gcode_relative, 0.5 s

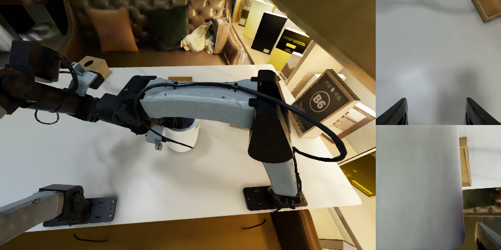R 268 36 162, 72 -26 -64, 31 95 -3, 60. L 261 245 185, 50 -26 -83, -43 -90 2, 52. Camera -77 -2 559, 57 -6 -82, -7 -100 2

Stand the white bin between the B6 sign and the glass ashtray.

T1 G91 G1 X11.8 Y-3.9 Z-13.1 A0.7 B-0.1 C-0.1 S60.5
T2 G91 G1 X0.0 Y0.0 Z0.0 A0.0 B0.0 C0.0 S51.6
